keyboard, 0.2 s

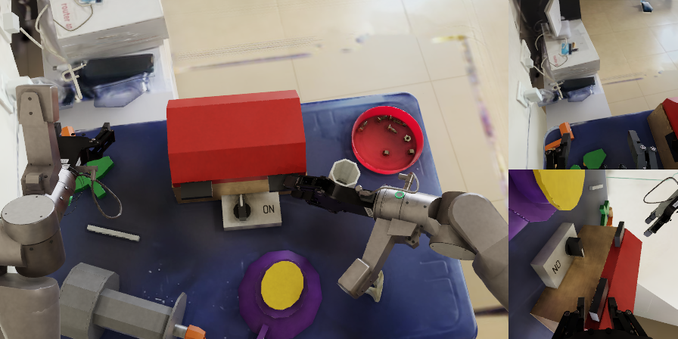R 67 889 312, -86 38 35, -35 -93 14, 29. L -272 834 390, 1 58 82, 100 -1 -1, 70. Camera 988, 0 93 36, 100 0 0

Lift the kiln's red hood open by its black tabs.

R> a5 f2 w2 x1
